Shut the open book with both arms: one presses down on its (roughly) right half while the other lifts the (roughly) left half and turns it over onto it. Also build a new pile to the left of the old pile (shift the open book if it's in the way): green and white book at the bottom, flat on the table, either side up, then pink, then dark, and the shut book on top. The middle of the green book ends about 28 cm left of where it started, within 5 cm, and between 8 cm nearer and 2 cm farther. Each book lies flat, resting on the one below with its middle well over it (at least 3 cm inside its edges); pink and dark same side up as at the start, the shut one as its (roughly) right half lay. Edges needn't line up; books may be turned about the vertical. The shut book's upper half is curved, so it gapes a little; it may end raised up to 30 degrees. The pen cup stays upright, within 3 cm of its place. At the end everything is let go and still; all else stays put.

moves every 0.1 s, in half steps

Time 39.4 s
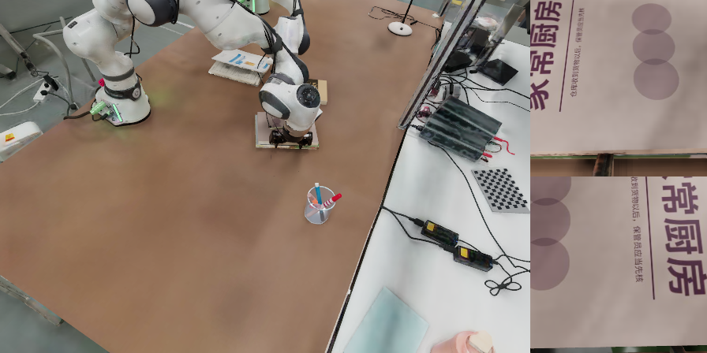C552 R539716452498594534600500504088e445586460 L538714496503581442400500496000e517625643

R502500483 L501492520
R504466481 L499466521
R502432489 L499436518
R511410535500502500500 L513418551504502501500
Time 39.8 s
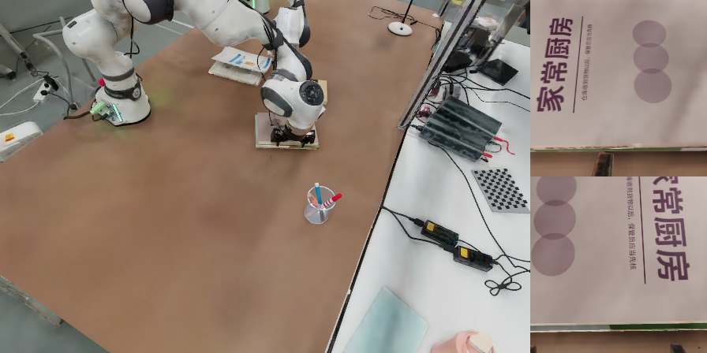C552 R540707450499594534600500503088e444584460 L538704500503581441400501496000e518613646

R518418574500504500500 L527430585509504503500
R526466610500506500500 L542468619510506501500
R532498615500508500500 L542492627510508501500
R535512615499508499500 L541508632510508501500
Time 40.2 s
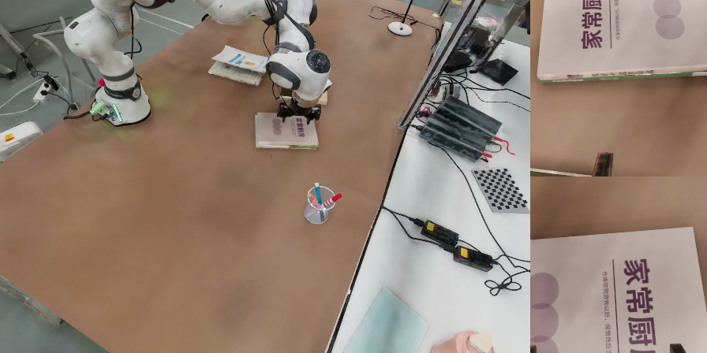C552 R546700472500594534600501499088e443579468 L547698523500585448400500501000e524590656

R536504616499508499500 L542500630508508500500
R535498618500508500500 L542494630510508498500
R533500616501508499500 L539496630511508500500
R533506611501508499500 L539500622510506501500
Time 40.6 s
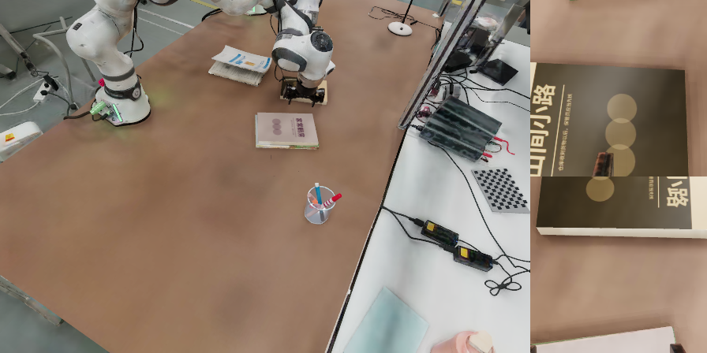C552 R552700497502594534600500494088e446580476 L557698550497589455400500506000e531576669

R535508609500508500500 L539502619510506501500
R527518583 L528514590507506498500
R522526556499504499500 L518524563506504500500
R509522517 L504518523
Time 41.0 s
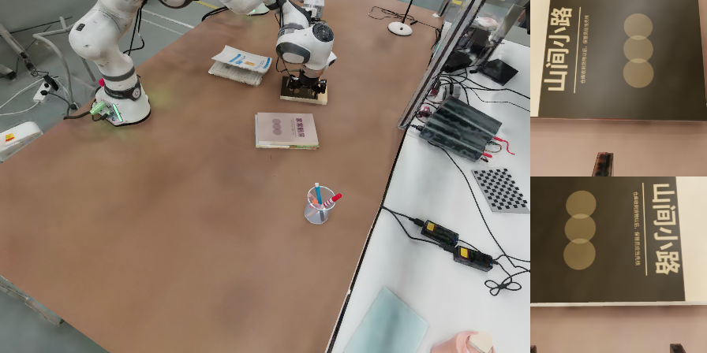C552 R557703513503594534600500490088e450583482 L563701567496592460400500509000e535570678

R504508501 L502504504
R503496497 L497496494
hold
hold
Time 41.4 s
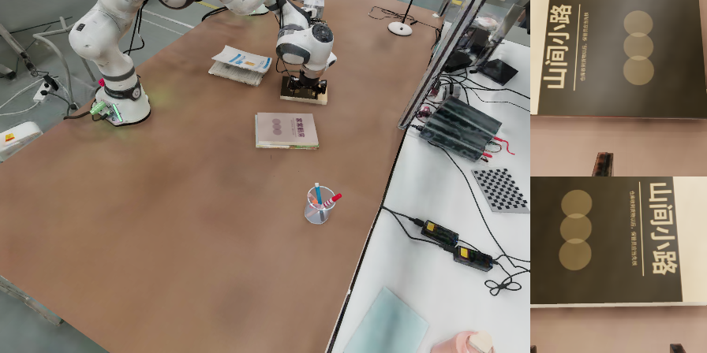C552 R557704513504594534600500490088e451584482 L563701567496592460400500509000e536571677

hold
R507528507 L504526487
R513556515 L508552474
R516564518500498500500 L510558469
R515548514 L508542474
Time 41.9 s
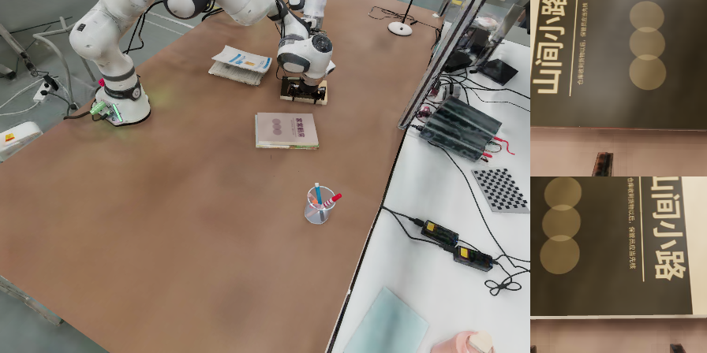C552 R559714516503594534600501491088e455590483 L564711563496592460400499509000e538577672

R509522508 L502522486
R503522508 L500522489
R500524511 L501524487
R505518513 L502518483
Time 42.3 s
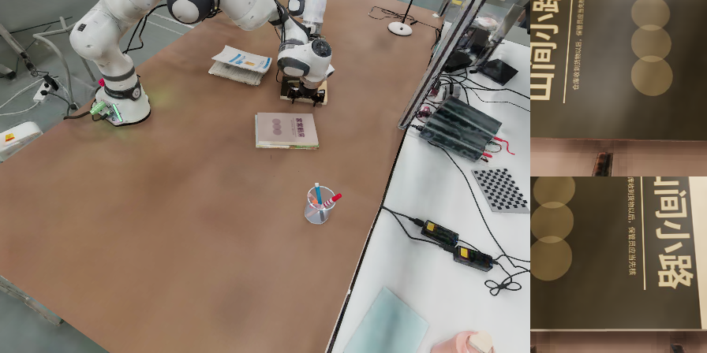C552 R559718518502594534600501491088e457593483 L564715561496592460400499509000e539581669

R505506513 L502504483
R505500515 L499500483
R503500517 L498498484
R503500517 L499498483
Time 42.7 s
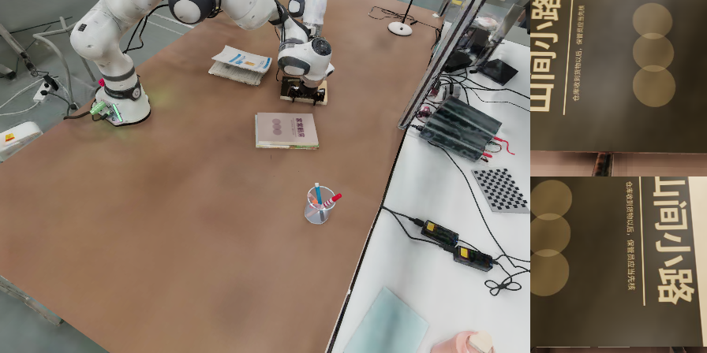C552 R560719520503594534600501491088e457594484 L563715559496592461400499509000e539582667

R505500527 L498494476
R504498537 L498488468
R504494537 L499484469
R504488537 L498480470493500499500
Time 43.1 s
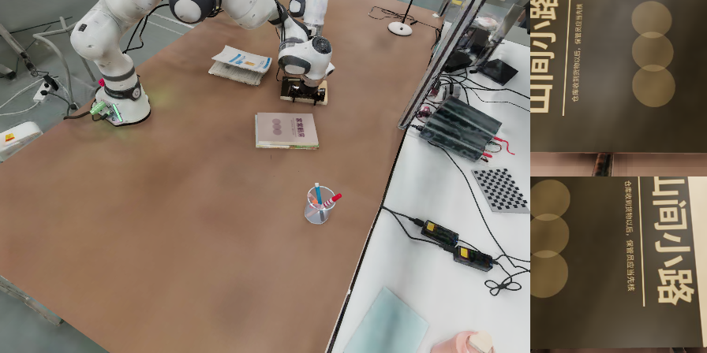C552 R560719520503595532600500491088e457593485 L564715559495593463400499509000e538582667

R504464537 L498456470491500497500
R501442537 L496434472493500499500
R497434538 L493422472493500499500
R497442538506500500500 L492432473
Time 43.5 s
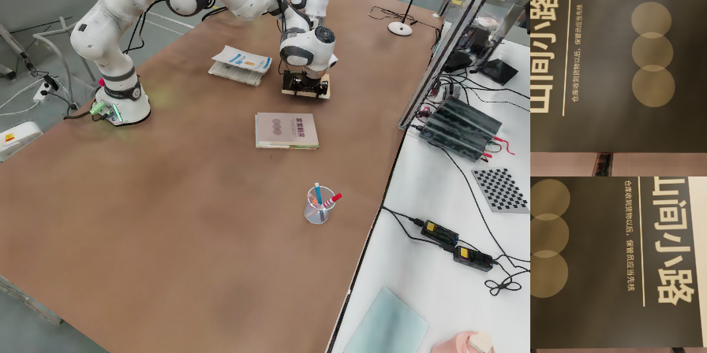C552 R560709520503595531600500491088e455589485 L564706559496592462400499509000e536577670

R498474540506500500500 L493464472
R498490540507500501500 L493482472
R500496538506500500500 L493488472
R501494537506500500500 L496486472
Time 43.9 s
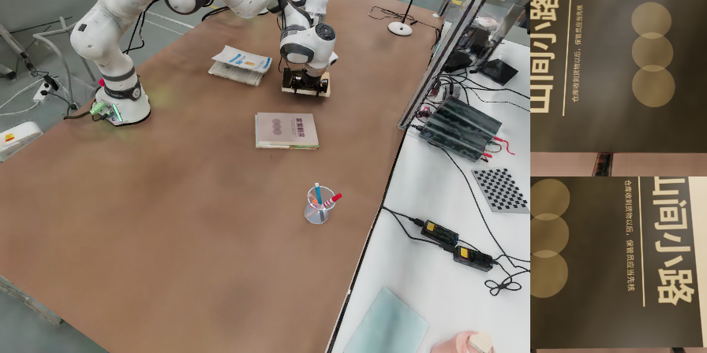C552 R560708520502595532600500491088e454588485 L564704559496592462400499509000e536576671

R501492537507500498500 L498484470
R501492537507500498500 L496484472
R501492537506500500500 L496484472
R501492537 L496484472
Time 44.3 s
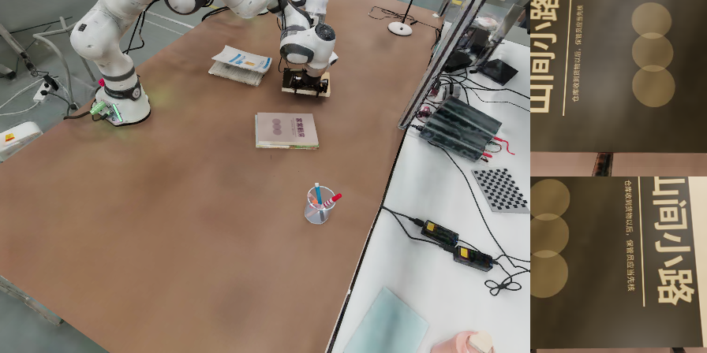C552 R560708520503595532600500491088e454588485 L564704559496592462400499509000e536576671

R500492538 L496484472
R500492538 L496484472
R501492537 L496484472
R498486526 L492478459493500499500
R493482513 L487474447493498499500
R484482491506496500500 L476476423490496499500
R478488477507496498500 L469484410489496500500
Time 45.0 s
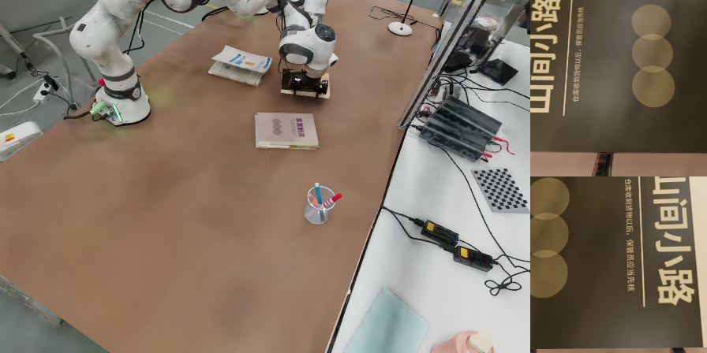C552 R558706513502595532600501492088e452586482 L561702552496592460400499508000e534578669

R473494461507496498500 L464488395487496499500
R473492453507496498500 L465488388486496498500
R470490447506494500500 L462486382486494498500
R470492447506494500500 L462488382484494499500
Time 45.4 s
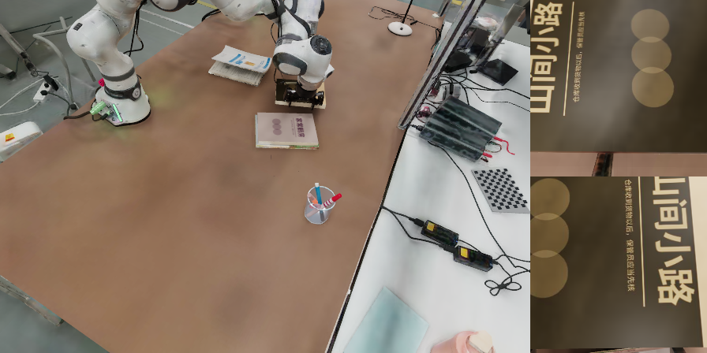C552 R552706495501595532600500496088e448582475 L554702534497589454400499504000e530587660

R472492449506494500500 L464488384486494500500
R472494449506494500500 L464488384487494499500
R470492447506494500500 L464486384486494498500
R469494446506494500500 L462484385486494498500
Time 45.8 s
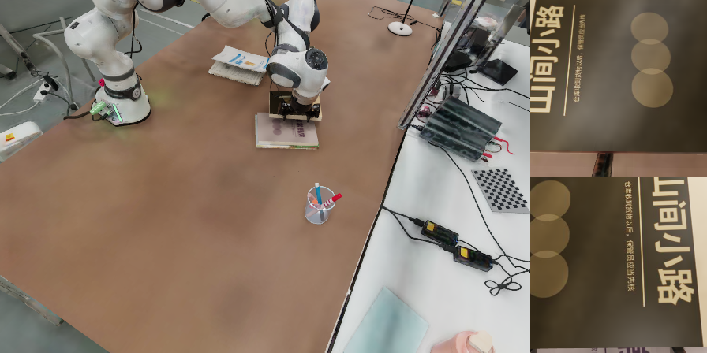C552 R547706478500595532600500499088e445580469 L547703517499587450400499501000e525597652

R470494450506496500500 L466486394484494499500
R473496450504496501500 L470484400487496499500
R478502460504496501500 L475490416487496499500
R482508469504494501500 L478496427490496499500
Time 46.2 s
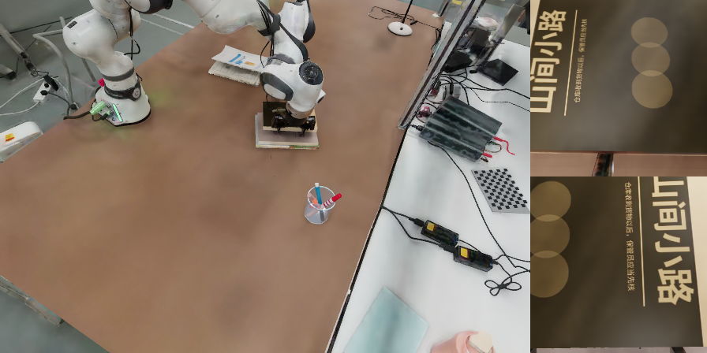C552 R540706460500595532600500502088e442580463 L539704499501583444400499498000e520615645

R490520490504496501500 L489506451491496497500
R495526506 L496512466494498497500
R499526521 L501510482
R502522524 L502508486
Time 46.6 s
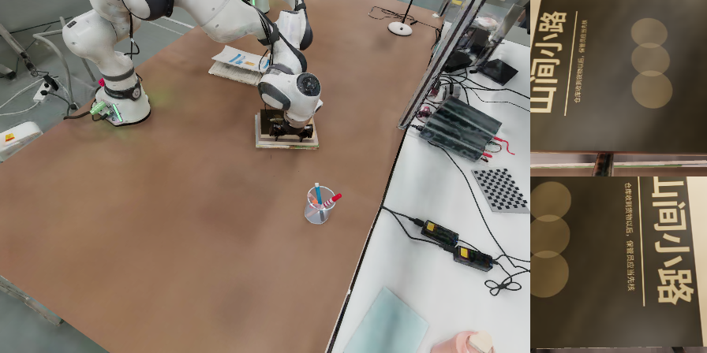C552 R539711456499595532600500503088e443582460 L538709495502582443400500497000e519625643

R501510525 L502496489
R501502525 L504488487493500499500
R501502525 L502486489493500499500
R501502525 L502486489
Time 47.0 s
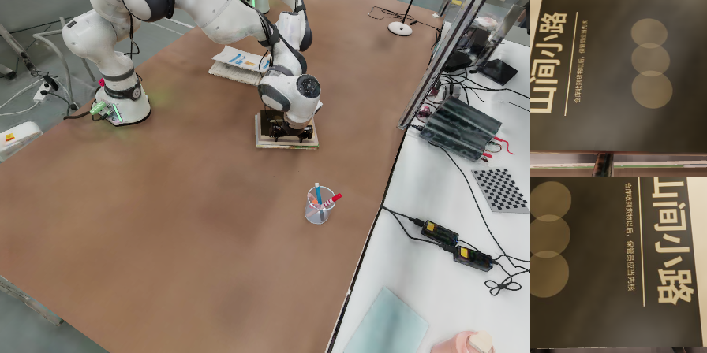C552 R539712456499595532600500503088e443583460 L538710495502582443400500497000e519626643

R501502528 L502486489
R501502528 L502486489
R501502528 L502486489
R501502528 L502486489
R501500517 L501486496
R500500506 L502486504
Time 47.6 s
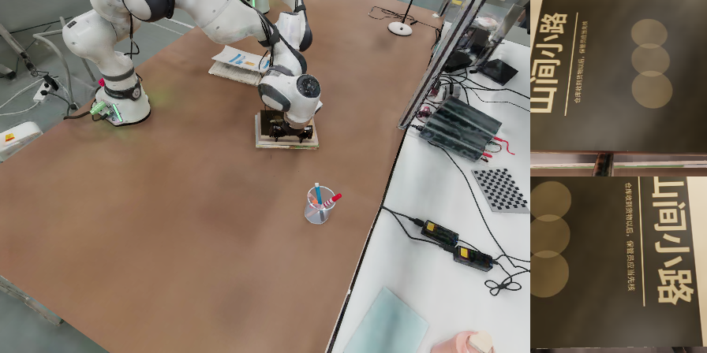C552 R539712456499595533600500503088e443583460 L538709495502582442400500497000e519625643

R501500496 L500486511
R502500483 L501490517
R502466483 L498468520
R500432489 L498440520
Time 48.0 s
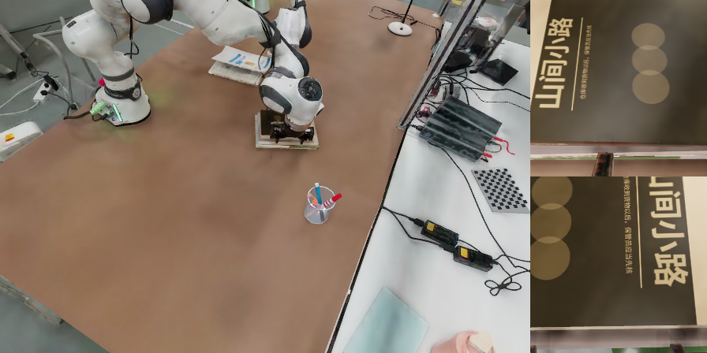C552 R539711453499594534600500503088e443584459 L538707497502581441400500496000e519618644

R476418532499504499500 L483430553503504500500
R453430568497508500500 L467446587503508500500
R431474597493510499500 L456480617501512501500
R432494601490512499500 L454496625500512500500
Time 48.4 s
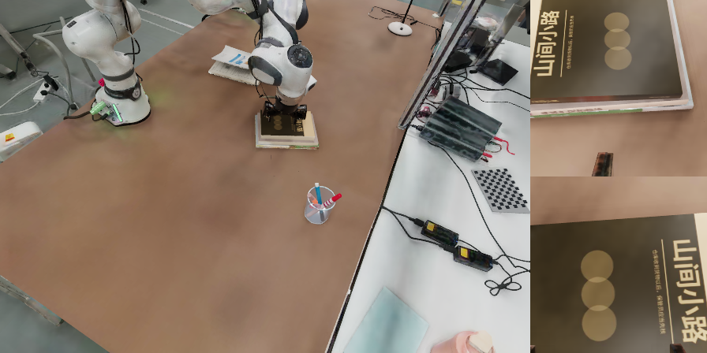C552 R531696465499595532600501499088e433570467 L532695512499581442400500501000e519594652

R430506604490514499500 L457504627500512500500
R430502601493514499500 L453498623500514500500
R430496601493514499500 L452496625500514500500
R428498600492514500500 L457496624500512500500
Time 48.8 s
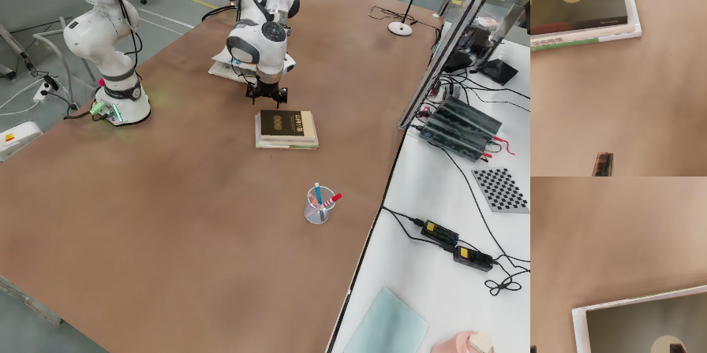C552 R515697489502597525599501488088e421560481 L521695540493582443401500512000e523577666

R427500604490512499500 L456498626500512500500
R427500604490512499500 L454498625500514500500
R427498601492514500500 L457496622500514500500
R427498601492514500500 L457496622500514500500
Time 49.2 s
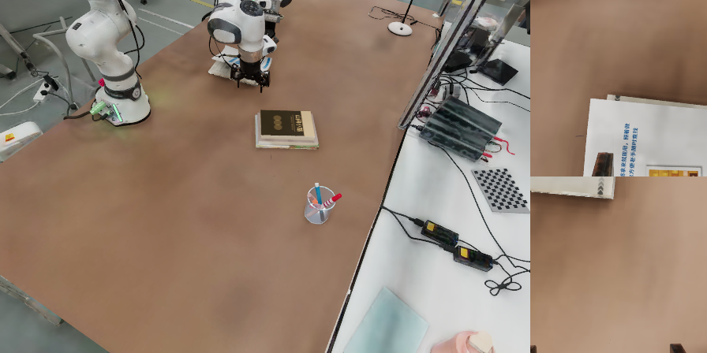C552 R501697509503598519598501480088e411555491 L513695563488582445402500520000e526568677

R428498603492514500500 L456496620500512500500
R427498601492514500500 L457496619500512500500
R429500598493512502500 L458498614500512500500
R432502593493512502500 L464500609500512500500
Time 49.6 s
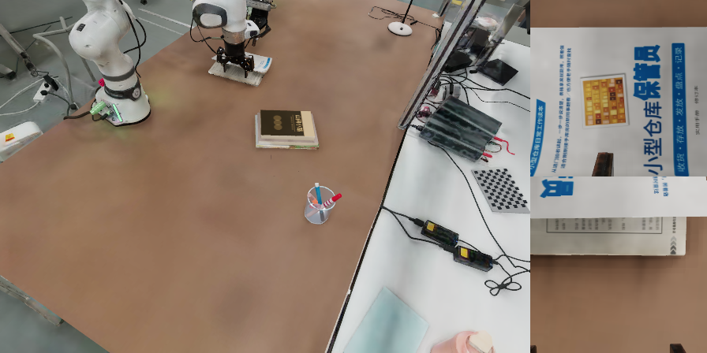C552 R484697533503599513595501470088e401553499 L503696590483583447405500530000e528561689

R450512568494510500500 L473508581500508500500
R465518549496506499500 L478514559500506500500
R486514517 L487510523
R499506504 L495502506
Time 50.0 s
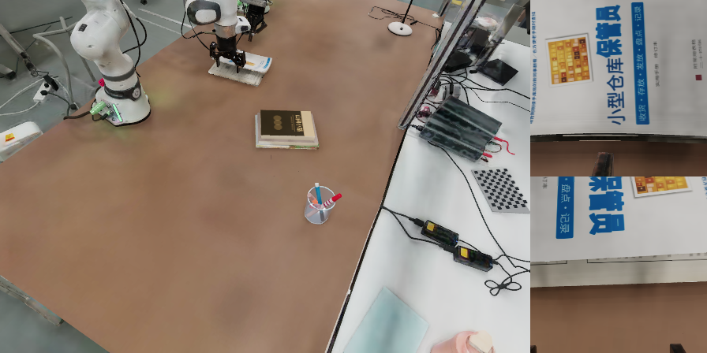C552 R478699542503599510594501467088e399553501 L499698601481583448406500534000e528559693

R506500497 L501498496
hold
hold
hold
R503530508 L499524499
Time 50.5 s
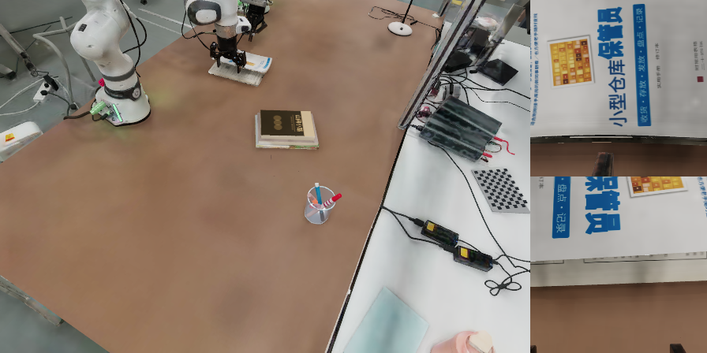C552 R478700542503599510594500467088e401553501 L499698600481583448406500534000e528560692

R506558517 L499546499
R508556515 L496542499
R510546510 L500534497
R510540510 L506534497
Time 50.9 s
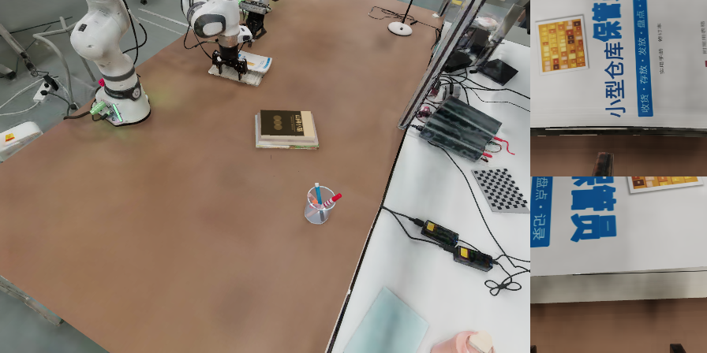C552 R479710544503599510594501467088e415557498 L499706600481583448406500534000e531565683

R503542517 L497538492
R505536513 L492530485
R509518505 L498520479
R502516510 L497518480
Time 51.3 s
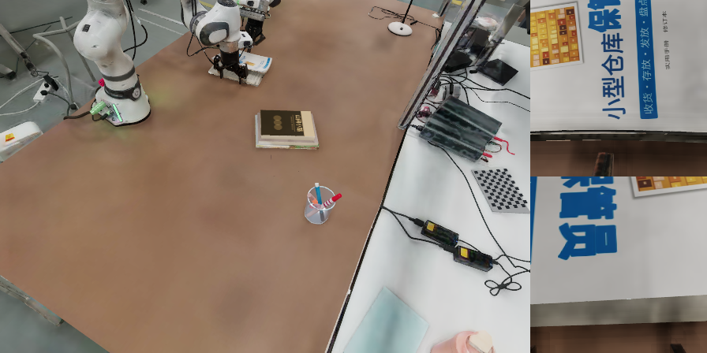C552 R480717547503599510594501467088e423560499 L498712598481583448406500534000e533571676

R502516510 L495516485
R506510505 L497510489
R506506505 L498506490
R502506507 L498506490
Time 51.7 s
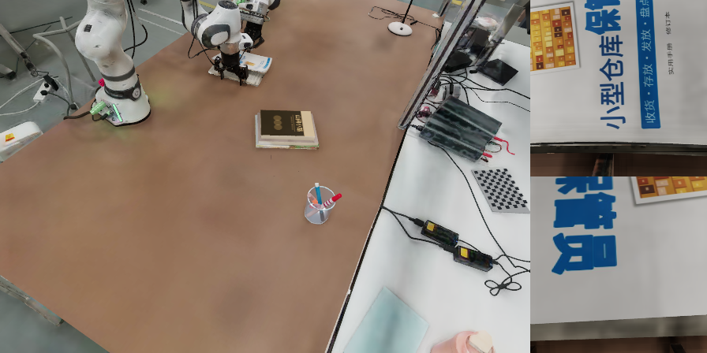C552 R481719548503599510594501466088e426562500 L497714595481583448406500534000e533573673

R502504510 L497504489
R505502513 L497502489
R503500511 L498500487
R503500511 L497500486
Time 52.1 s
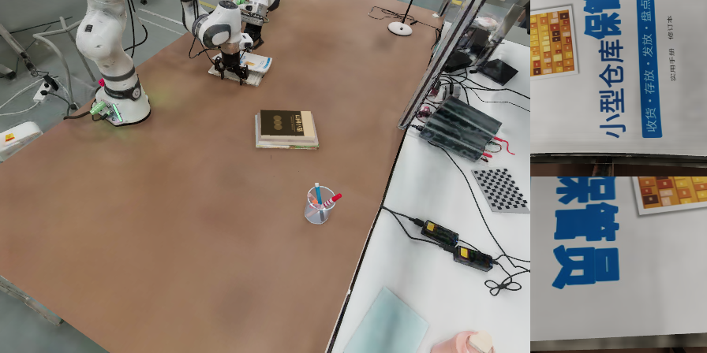C552 R481719549503599510594500467088e427563501 L497715594481583448406500534000e532574672

R505500513 L494496483
R505500515 L492494482
R506498520 L492492479
R508496521 L494490478
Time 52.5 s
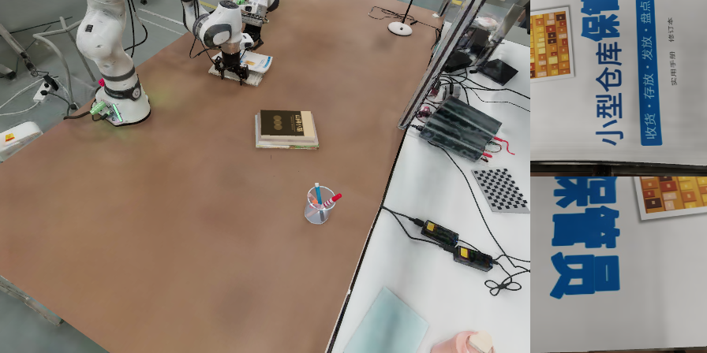C552 R481720550502600509594501466088e427563501 L496715593481584448406500534000e531574672

R508492524 L492488476
R509488528 L491486472
R509482528 L491484472
R511478529 L492482473
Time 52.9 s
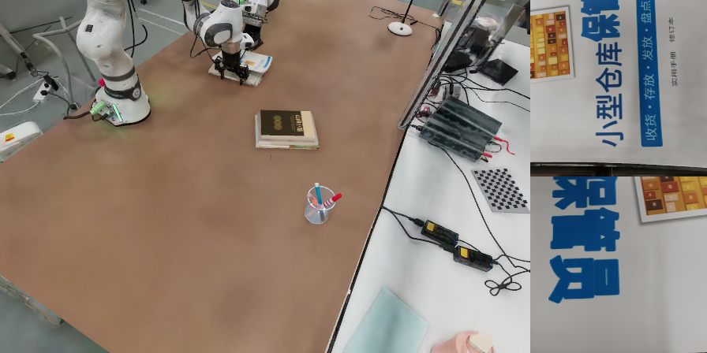C552 R481720549501600508594502467088e427563501 L496715592481584449406500534000e530573672

R512458531504498496500 L494462475
R514440532505498494500 L492442476
R511430532505500494500 L492430476
R508434535505500494500 L491432478
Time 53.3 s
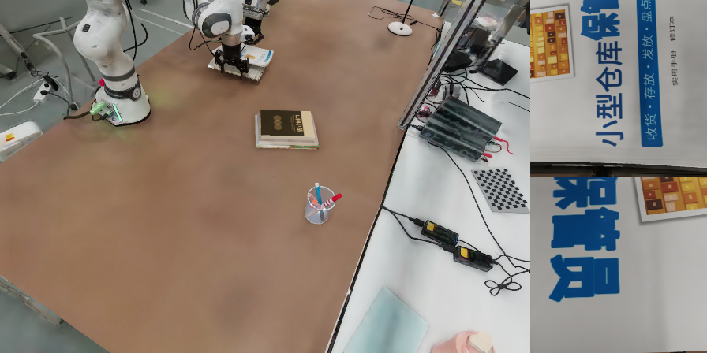C552 R481710549502600508594501467088e418558500 L496706592482584449406500534000e527566680

R510442534506500497500 L489442476
R511446535506498497500 L492444476
R511464535507498496500 L491462478
R510480536505500494500 L491478478
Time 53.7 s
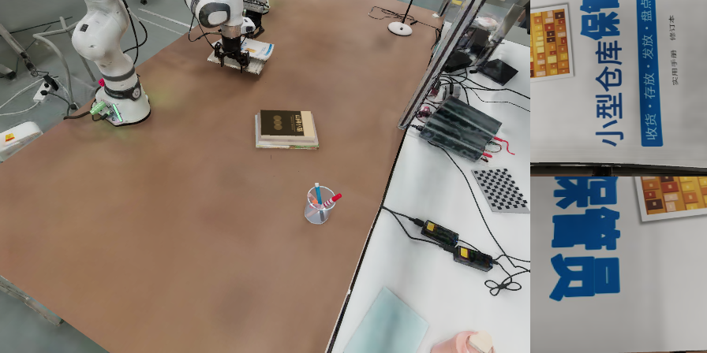C552 R481703549501600508594501467088e411555500 L496699592482584449406500534000e525561687

R510492534505500494500 L489488476494498503500
R511490532504500496500 L491486475494498503500
R512488534504500496500 L492484476
R512488534506500497500 L492484476
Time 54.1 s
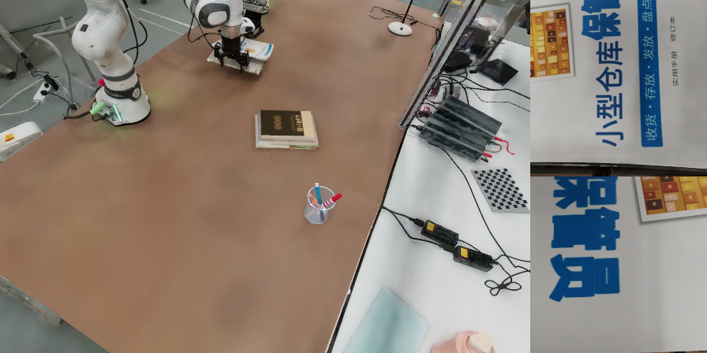C552 R481704549502600507594501467088e411555500 L496700592482584449406500533000e526562686

R512488534507500496500 L492484476
R512488534507500496500 L492484476
R512488534505500494500 L492484476
R511488532505500494500 L492484476
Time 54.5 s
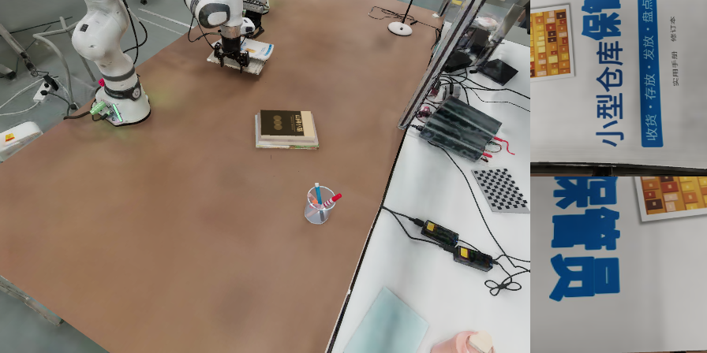C552 R481704549501600508594501467088e411555500 L496700592482584449406500533000e526562686

R511488532505500494500 L492484476
R511488532504500496500 L492484476
R511488532504500496500 L492484476
R511486532504498496500 L492486476
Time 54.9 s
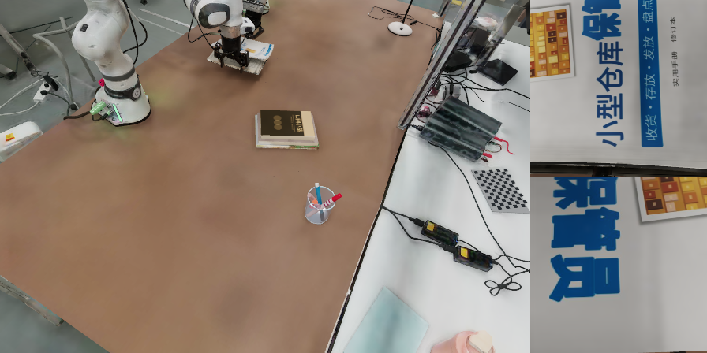C552 R481704549502600508594501467088e411555500 L496700592482584449406500533000e526562686

R512488534504498496500 L492486476
R512488534504500496500 L492486476
R510488534506500497500 L492484476
R510488534507500496500 L492484476
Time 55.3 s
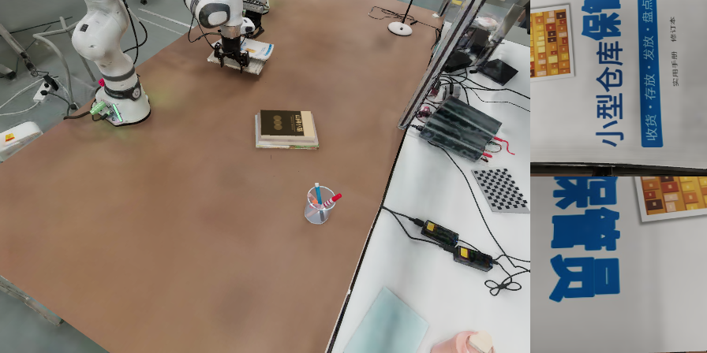C552 R481704549502600507594501467088e411555500 L496700592482584449406500533000e526562686

R511488532507500496500 L492484476
R511488532505500494500 L492484476
R511486532504498496500 L492484476
R511486532504498496500 L492484476
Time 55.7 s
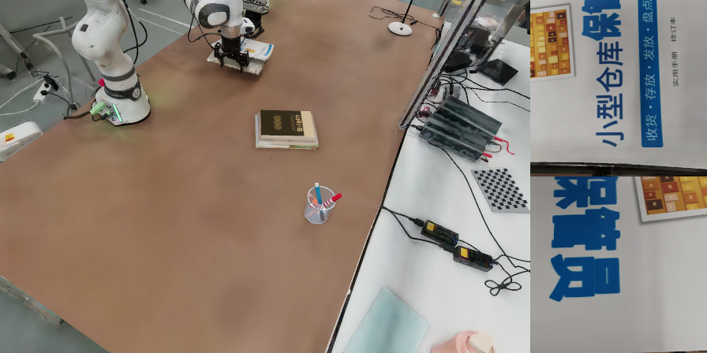C552 R481704549501600508594501467088e411555500 L496700592482584449406500533000e526562686

R516482521504498496500 L498480468
R522476509505498494500 L502474460496498502500
R534478490507496496500 L511476439496496502500
R539484479507494496500 L515480429496494502500
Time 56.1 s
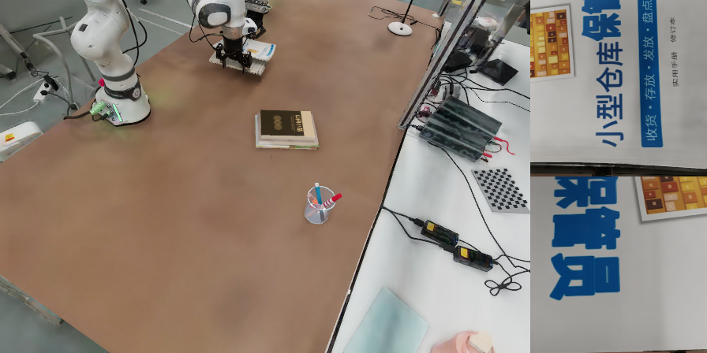C552 R484702543502600509595501469088e410555499 L499698587483584448405500531000e526562686

R548490463507492496500 L521488413496492502500
R551490455506492497500 L525490406496492502500
R555490450506490497500 L528492400497492500500
R555492450507490498500 L528490400497492500500
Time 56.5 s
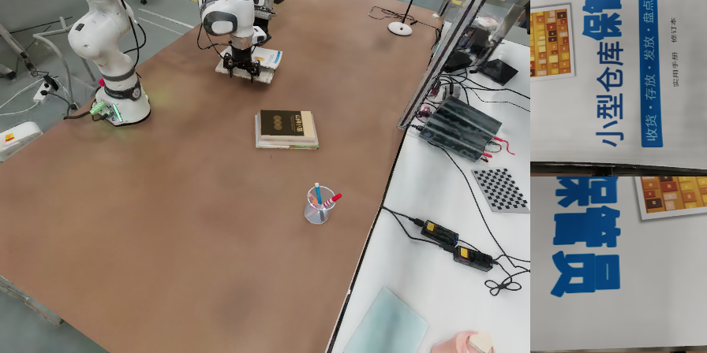C552 R494702528502599510597500474088e412555495 L505698572486584448403499525000e525566679

R555494450507490498500 L528490400496492499500
R555494450507490498500 L529490399494492500500
R555492450506490497500 L531492400496490502500
R554492449506490497500 L531492397497490500500
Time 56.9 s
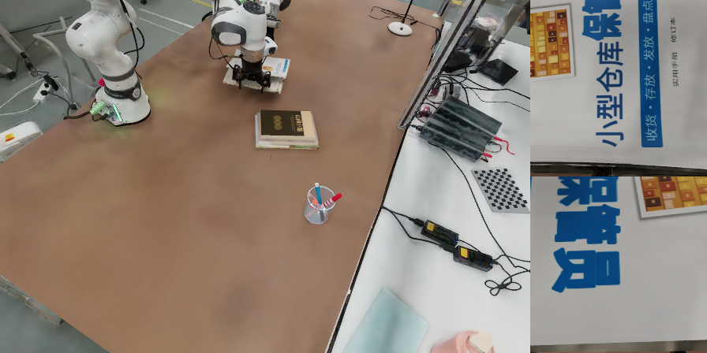C552 R504702511503599513598500481088e417557488 L513698555489584446402500519000e523571672

R552494450504490498500 L531490397497492500500
R552494450506490500500 L529490396497492500500
R554494452506490500500 L534492397496490502500
R554494452506490500500 L534492397496490499500
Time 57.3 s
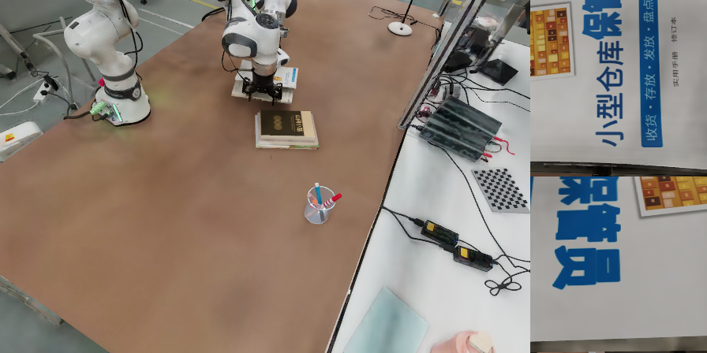C552 R514702493502599515599500487088e423560481 L520698538492584446401499513000e521578664

R549494453506490500500 L529490399496490499500
R551494455506490500500 L532490399496490499500
R549494453507490501500 L532490399496492499500
R549494453507490501500 L535492401497492500500
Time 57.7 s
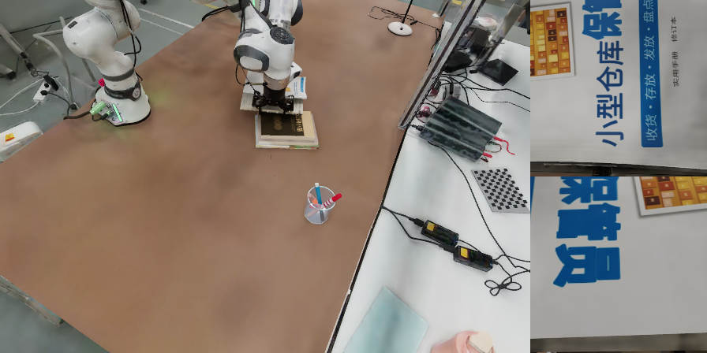C552 R523702478502599516600499492088e428564475 L526698523496584446400500507000e518587657

R549496453507490501500 L534490403497490500500
R548496452504490501500 L534488406496490499500
R547496453506490503500 L533490410496490499500
R545494455506490503500 L531492414496492499500
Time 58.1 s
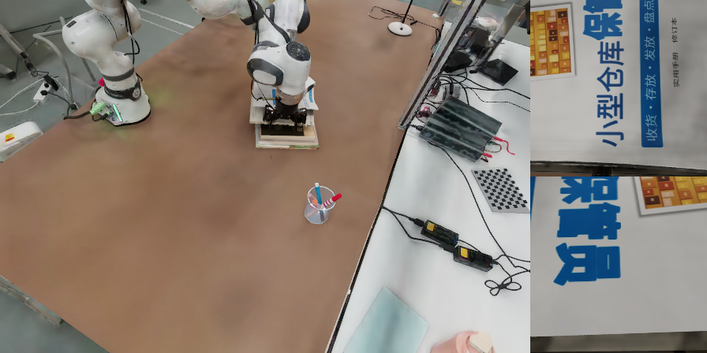C552 R534702460501598518600500499088e435572466 L534698505500584446400500500000e518603648

R539502465507492501500 L526500426496494499500
R529512475504492501500 L521510437496494499500
R517524497504494501500 L513518460
R510524510 L508518474
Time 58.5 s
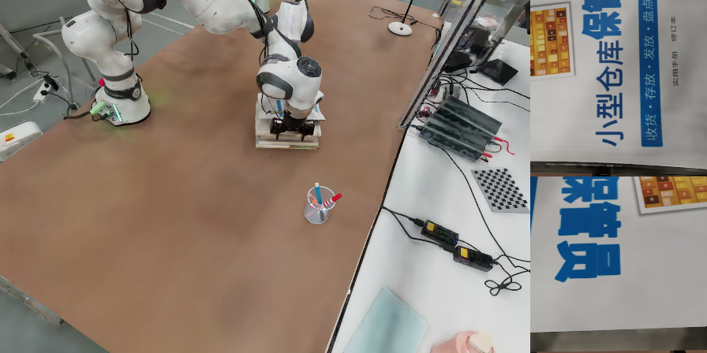C552 R539706451500598519600500503088e439578461 L537702496501584445400500497000e518618644

R502520521 L502514486
R502516524 L502512489
R501508525 L501502490
R501500525 L501492490
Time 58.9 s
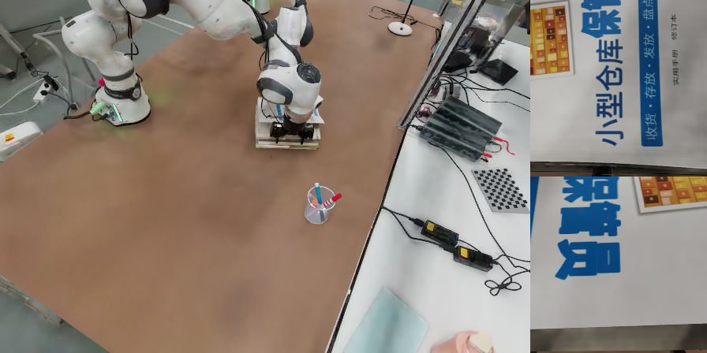C552 R539709451500598520600500503088e441580460 L537706496501584446400500497000e518622644

R501498525 L501486490
R501498525 L501488490
R501498525 L503490491
R501498525 L503490491
R501498525 L503490491
R501498525 L501490490
R502498516 L501490501
R500498506 L502490510
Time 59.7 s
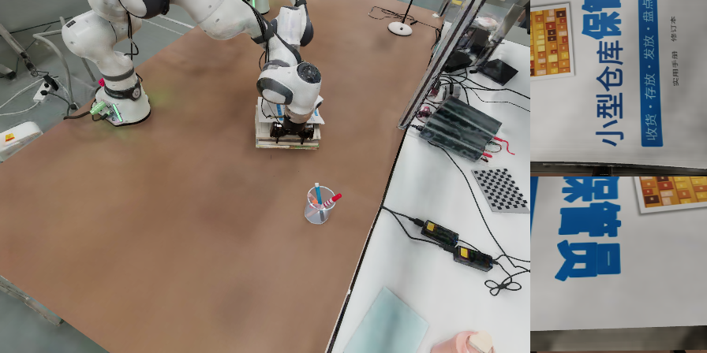C552 R539709451499598520600500503088e441580460 L538705496502583445400500497000e518620644

R501496496 L501490520
R502496483 L497492524
R503474470 L495470531
R503454465 L494454541
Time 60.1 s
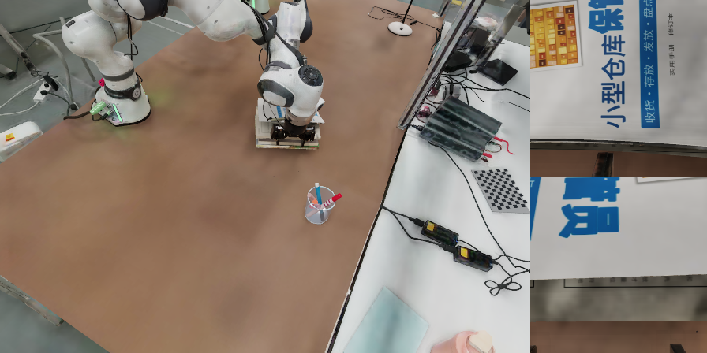C552 R540707446499598520600500504088e440581458 L538702501502583444400500496000e518610646

R502434463 L496438551
R500432465 L495438555
R502422463 L494436565
R503410459 L494428577
